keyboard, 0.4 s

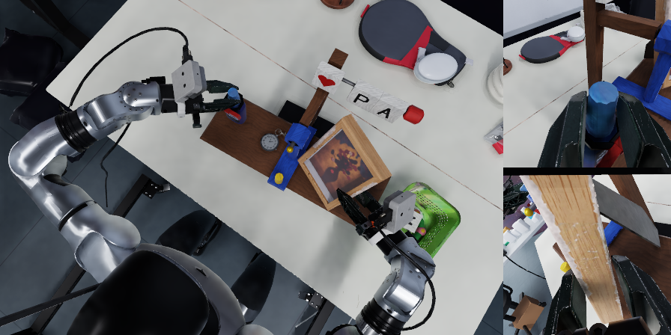R 177 645 103, -56 23 80, 81 37 46, 27. L -33 595 270, 95 26 17, 17 4 -99, 21. Camera 833, 0 98 22, 100 0 0

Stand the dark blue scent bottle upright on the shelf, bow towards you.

R> d4 f7 q1 x26 L> a1 f6 w1 e1 x21
